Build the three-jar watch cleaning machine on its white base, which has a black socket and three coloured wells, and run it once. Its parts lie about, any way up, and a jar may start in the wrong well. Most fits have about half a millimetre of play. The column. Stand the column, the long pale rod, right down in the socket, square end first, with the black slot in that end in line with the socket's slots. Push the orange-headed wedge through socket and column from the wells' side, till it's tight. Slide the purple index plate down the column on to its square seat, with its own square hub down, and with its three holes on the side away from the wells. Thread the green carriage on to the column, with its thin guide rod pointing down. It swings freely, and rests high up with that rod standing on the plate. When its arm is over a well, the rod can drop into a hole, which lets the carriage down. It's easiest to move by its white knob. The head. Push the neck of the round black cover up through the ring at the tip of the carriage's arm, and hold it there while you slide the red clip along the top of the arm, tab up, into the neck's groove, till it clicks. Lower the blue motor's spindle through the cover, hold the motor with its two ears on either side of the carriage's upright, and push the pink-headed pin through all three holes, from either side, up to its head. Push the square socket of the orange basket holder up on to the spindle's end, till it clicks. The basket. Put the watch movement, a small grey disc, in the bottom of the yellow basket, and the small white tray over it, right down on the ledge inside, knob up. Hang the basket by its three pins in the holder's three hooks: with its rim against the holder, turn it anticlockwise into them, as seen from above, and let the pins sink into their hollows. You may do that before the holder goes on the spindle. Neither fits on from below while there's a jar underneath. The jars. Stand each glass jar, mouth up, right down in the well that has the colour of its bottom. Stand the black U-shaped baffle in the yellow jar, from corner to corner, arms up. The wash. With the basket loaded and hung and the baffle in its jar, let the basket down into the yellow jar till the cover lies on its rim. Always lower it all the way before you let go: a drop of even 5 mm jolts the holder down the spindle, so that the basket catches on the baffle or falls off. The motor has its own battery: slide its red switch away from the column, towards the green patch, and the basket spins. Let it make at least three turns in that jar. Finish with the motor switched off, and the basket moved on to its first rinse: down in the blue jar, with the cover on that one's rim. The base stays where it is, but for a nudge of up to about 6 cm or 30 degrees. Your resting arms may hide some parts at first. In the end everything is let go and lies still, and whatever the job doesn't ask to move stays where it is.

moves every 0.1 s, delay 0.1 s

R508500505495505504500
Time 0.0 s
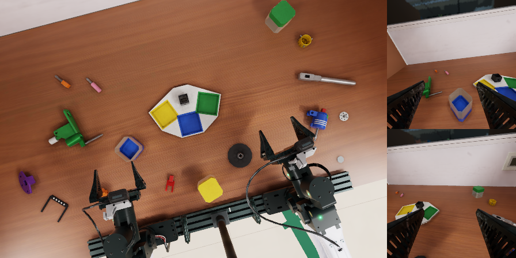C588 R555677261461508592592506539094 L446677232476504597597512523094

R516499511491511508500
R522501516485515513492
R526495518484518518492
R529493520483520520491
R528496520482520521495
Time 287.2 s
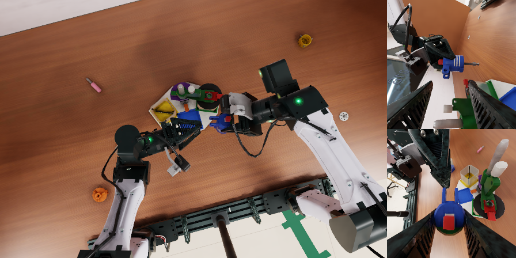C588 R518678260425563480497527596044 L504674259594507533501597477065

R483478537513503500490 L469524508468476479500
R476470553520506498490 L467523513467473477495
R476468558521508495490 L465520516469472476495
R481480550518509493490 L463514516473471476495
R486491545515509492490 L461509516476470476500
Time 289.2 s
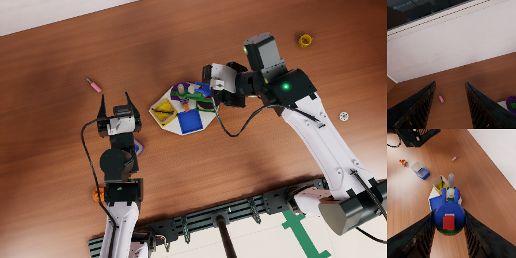C588 R508673282429570505508501600044 L448666279476512596595524521055

R502503501 L458569508486467482500
R502502501 L460577505487468482500
L462578504489468482500
L461578503490468483500
L461577502490468483500
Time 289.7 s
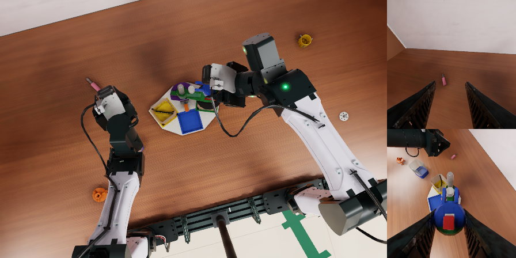C588 R508674283430571506509500600044 L435689284448536577585509552055

L466565502493474487500
L472553503496479490500
L481540504498488495500
L487533504498494498500
L492526500497497500500
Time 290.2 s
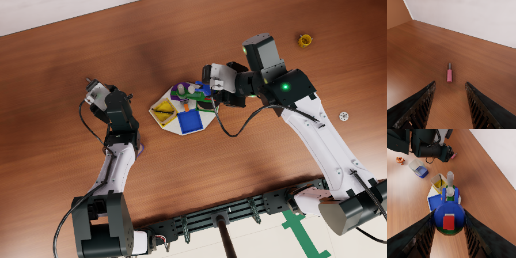C588 R509674283431572506509500600044 L425707288437549561569499572055

L495522497495498500500
L498514497497499500500
L499509499499499501500
L499510498
L499512497497499501500
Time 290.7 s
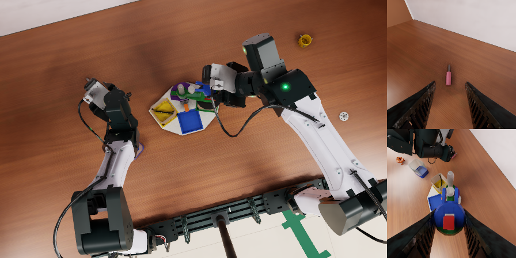C588 R509674283431572506509500600044 L424708289437547561568497573055

L499514496496499501500
L499514496496499501500
L499514496496499501500
L499514496496499501500
L499514496496499501500
L499514496496499501500
L499512496497499501500
L499507497
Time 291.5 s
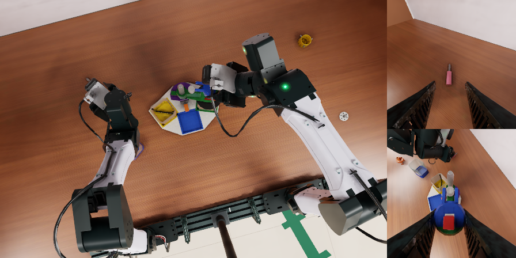C588 R509674283431572506509500600044 L424709289436548560568498573055

L500504498
L500503498
L500503498
L501504498
L501504498
L500504498
L501504498
L501504498
L501504498
L501504498
L493518501497500500485
L485532504496499500485
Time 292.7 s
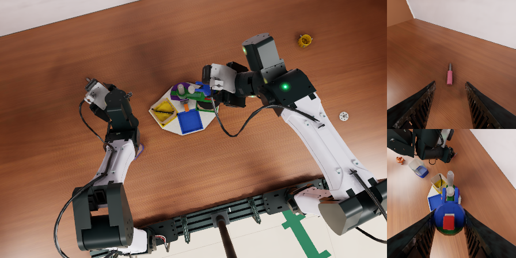C588 R509674283431572506509500600044 L424710289435547560567498574051

L483534505495499500493
L485526506497500500500
L491509510
L494501512502502500500
L497500508
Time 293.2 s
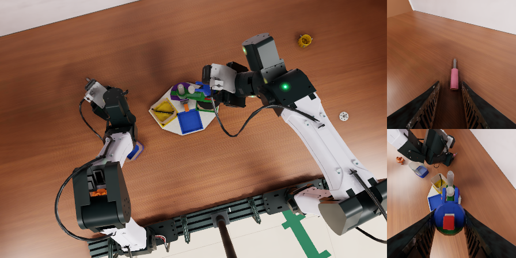C588 R509674283431572506509500600044 L419721291434549557565501576040

L498501504
L499501502
L499501502
L499501502
L499501502
L499501502
L499501502
L499500502
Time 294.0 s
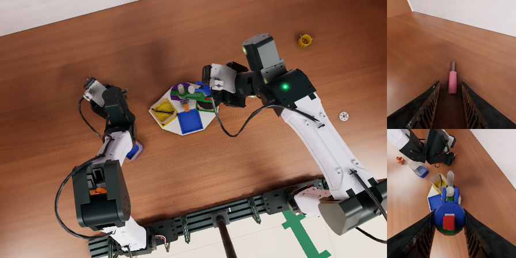C588 R509674283431572506509500600044 L418721292434549557566500575040

hold
hold
hold
hold
L499500500500500500466
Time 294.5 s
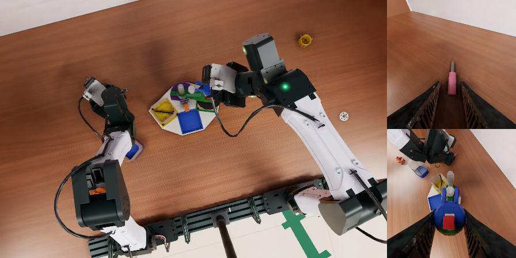C588 R509674283431572506509500600044 L418721292435549558566500575040

L500500500500500500466
L500500500500500500487
L500500499500500500495
L500500499500500500495
L500500499500500500495
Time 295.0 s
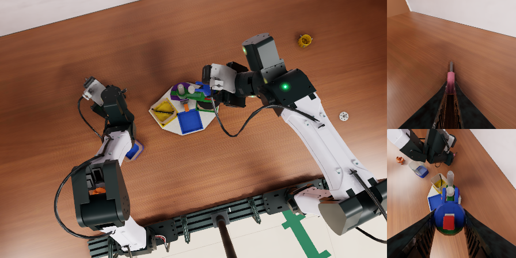C588 R509674283431572506509500600044 L418721293435549558567500575012

L500485500501500500490
L500470501503500501490
L507461495501502500490
L515453489500504500490
L532445484502509500490
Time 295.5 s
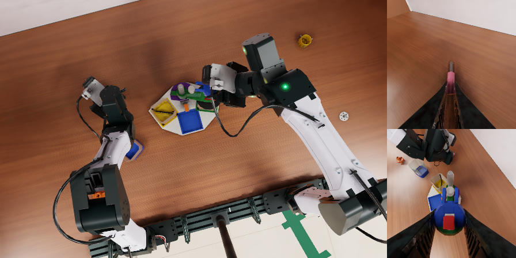C588 R509674283431572506509500600044 L418717291436551557567502574012

L545446478502513500490
L559451476502518500490
L563454475502520500490
L565464472501521500490
L567474470500522499490
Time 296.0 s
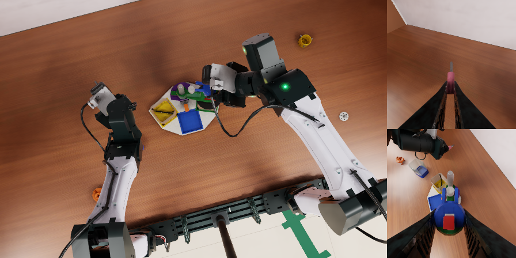C588 R509674283431572506509500600044 L435697283447549569579500561012

L570485468500523499490
L570491466500523499490
L570495465500522499490
L569497465500522499490
L567497465500521499490
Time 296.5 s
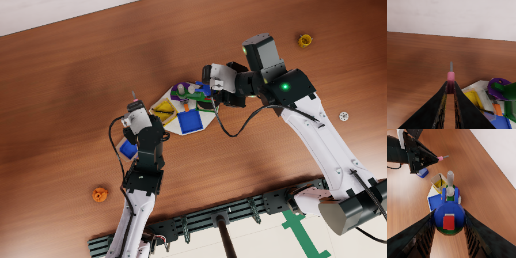C588 R509674283431572506509500600044 L463691272470549582594499535012

L564498464499520500490
L561497466499519500490
L558497467500518499490
L548490475502514498490
L540484481503511497490
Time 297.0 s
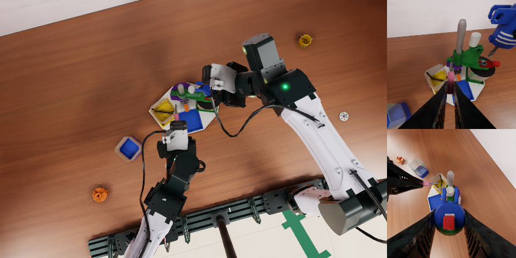C588 R509674283431572506509500600044 L490689262496550587600499505012

L528489487502507498490
L522492491502506498490
L513492495502503498490
L507493496
L505493497
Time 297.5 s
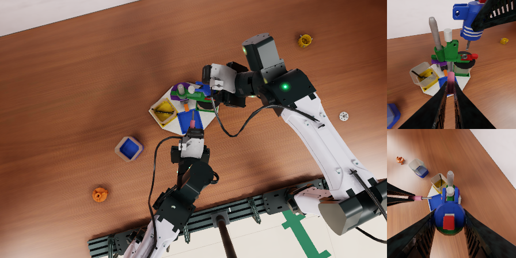C588 R509674283431572506509500600044 L499688258505550586600499495012

L505493497
L505493497
L505493497
L504493498
L502493499
L500494500
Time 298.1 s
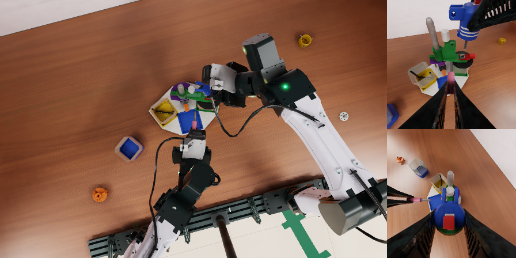C588 R509674283431572506509500600044 L500688257506550587600499494012

L500495500
L500495500
L500495500
L500495500
L500495500
L499495500
L499497500
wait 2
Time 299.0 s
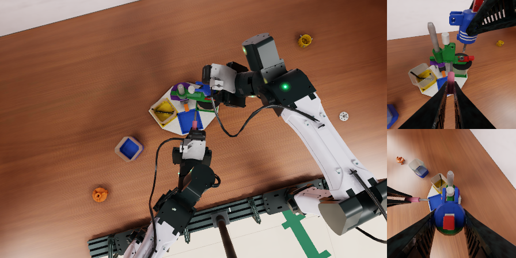C588 R509674283431572506509500600044 L500686257507548587600497494012

hold
R499503500
R499506499
R499508499
R499512498
R500513496
R501514494497500498490
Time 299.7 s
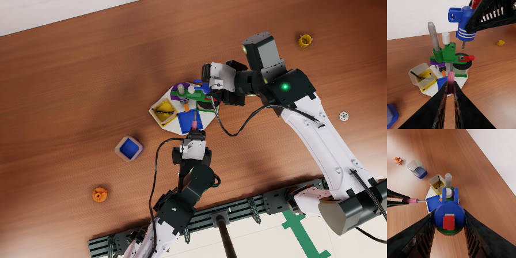C588 R508673284430571508509497600044 L500686257506548587600498494012

R501513494497499498490
R501512494497499498490
R501512494497500498490
R501511494497500498490
R501511494497500498490
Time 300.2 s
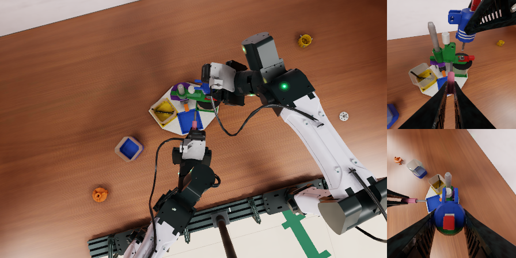C588 R508674284430571508509498600044 L500686257506548587600498494012

R501510494497500499490
R501511494497500498490
R501511494497499498490
R501511494497500498490
R501510494
R501509494
R501509494
R501509494
R501509494
R501509495
R501506496
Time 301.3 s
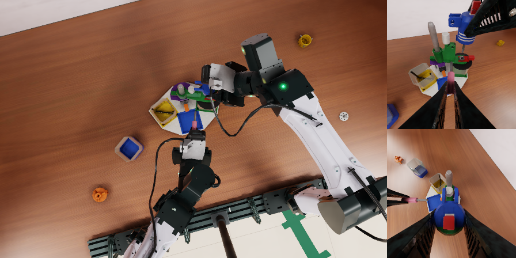C588 R508675283431572506509499600044 L500686257506548587600498494012

R501503498
R501503499
R500502499
R500502499
R500502499
R500502499
R500502499
R500502499
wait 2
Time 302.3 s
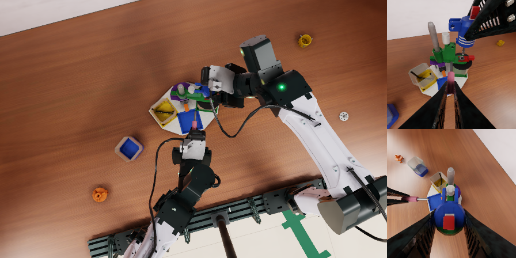C588 R508677282431572506508500600044 L500686257506548587600498494012

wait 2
R502501502
R503503503
R503504503
R504505504501501501490
R504510504
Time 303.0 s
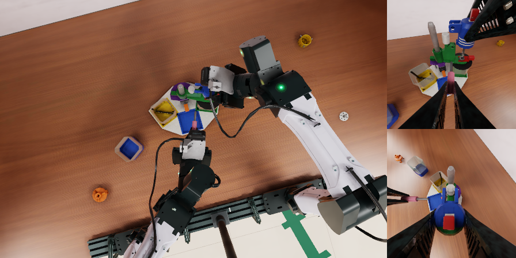C588 R508678282431572506509500600044 L500686257506548587600498494012

R504513502
R503514501
R503515501
R501509501
R501507500499499499490
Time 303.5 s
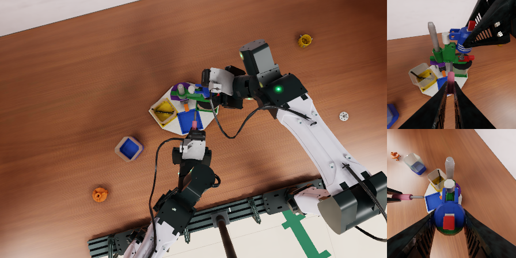C588 R508682283431572507509500600044 L500686257506548587600498494012

R501503501
R501502501
hold
R501499502
hold
R501499502
hold
R501499502
R501499502
R500499502
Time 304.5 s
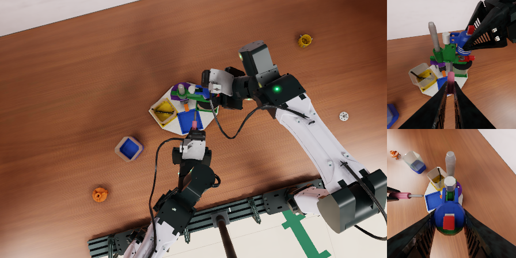C588 R509684282431572506509501600044 L500686257506548587600498494012

R500499502
hold
R500499502
R499497502
R499496501
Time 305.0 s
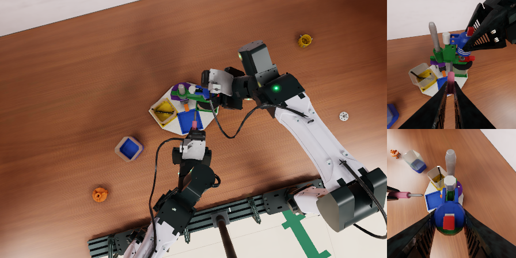C588 R509684282431573505508501600044 L500686257506548587600498494012

R500503501
R500510502
R500515502
R501520499
R501517499
R502515499
R503514499
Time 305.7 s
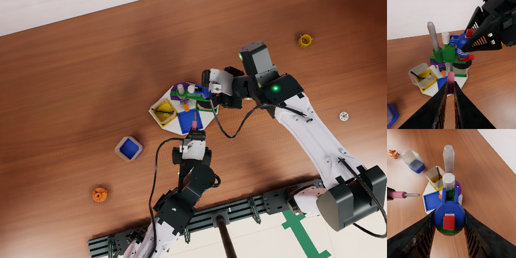C588 R508686283430571506508500600044 L500686257506548587600498494012

R503514499
R503514499
R502514499
R502514499
R503513499
R503513499
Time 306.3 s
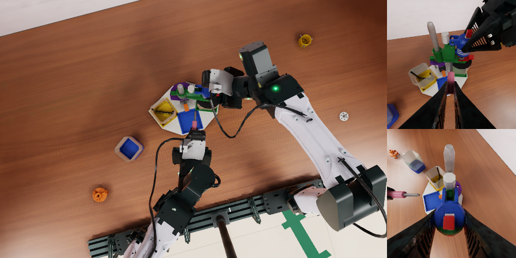C588 R508686283429571506508500600044 L500686257506548587600498494012

R503513499
R503513499
R503513499
R503513499
R503513499
R503513499
R503513499
R503513499
R500494503502501500490
R498474507505502501490
R498470507505502501490
R497465507506502502490
R497464506506501502490
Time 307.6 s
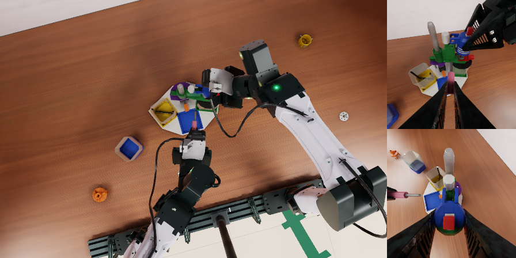C588 R509684283430571506508500600044 L500686257506548587600498494012

R497462505506501502490
R497461505506501503490
R497460505506501503490
R497459505507501503490
R498460503506501503490
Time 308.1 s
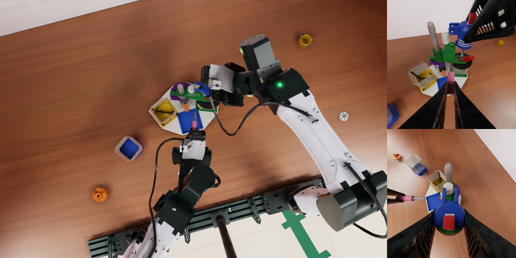C588 R508678284431572506508500600044 L500686257506548587600498494012

R498461502506501503490
R498460501506501504490
R498463501506501504490
R498467500505501504490
R499488498502500502490
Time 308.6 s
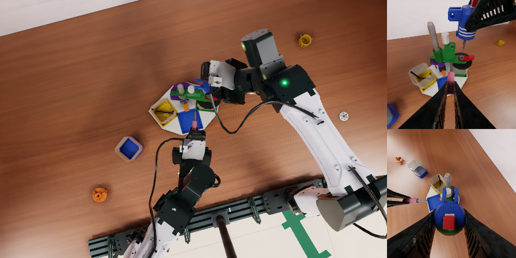C588 R508673284431572506508499600044 L500686257506548587600498494012

R501507496499500500490
R501507496
R501505496
R500499498
R499498498
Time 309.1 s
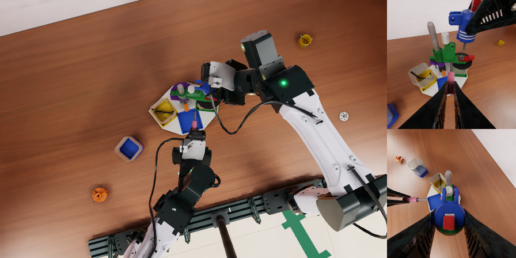C588 R508674284432573505508500600044 L500686257506548587600498494012

R499498498
R500498498
R500498498
R500498498
R500498498
R500498498
R500498498
R499498498
R499497499
R499496499
R499496499
R499496499
R499496498
R499496499
R499496499
R499496499
R499496498
R499496498
R499496498
R500496499
R499496499
R499496499
R499496499
R499496499
R500496499
R500496499
R499496498
R499496499
R499496499
R499496499
R499496499
R500496499
R499496499
R499496499
R500496499
R500496499
R499496499
R499496499
R500496499
R499496499
R499496499
R500496499
R500496499
R499496499
R499496499
R500496499
R499496499
R499496499
R500496499
R500496499
R499496499
R499496499
R499496499
R500496499
R500496499
R500496499
R499496499
R500496499
R500496499
R499496499
R499496499
R499496499
R500496499
R500496499
R499496499
R500496499
R500496499
R500496499
R500496499
R500496499
R500496499
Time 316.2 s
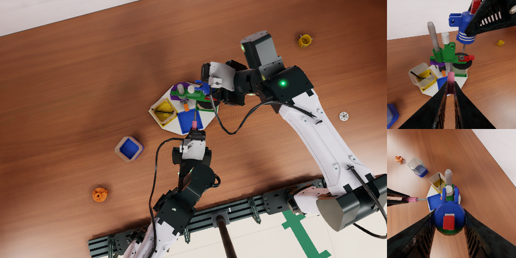C588 R508675284432573505509501600044 L500686257506548587600498494012

R499497499
hold
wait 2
R499502499
R499505498
R499508497500499500490
